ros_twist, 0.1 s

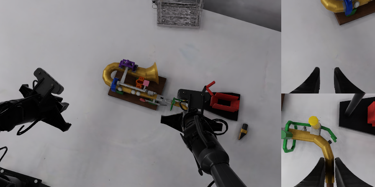R 356 -99 60, 42 8 -90, 20 -98 0, 11. L 254 243 134, 49 -19 -85, -37 -93 0, 18. Camera 91 -45 899, 32 12 -94, 34 -94 0

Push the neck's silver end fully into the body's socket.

right_twist: {linear: {x: -0.008, y: 0.016, z: 0.007}, angular: {x: 0.00, y: 0.00, z: 0.00}}
right_gripper: {position: 0.000}
left_twist: {linear: {x: 0.000, y: 0.000, z: 0.000}, angular: {x: 0.00, y: 0.00, z: 0.00}}
left_gripper: {position: 0.017}
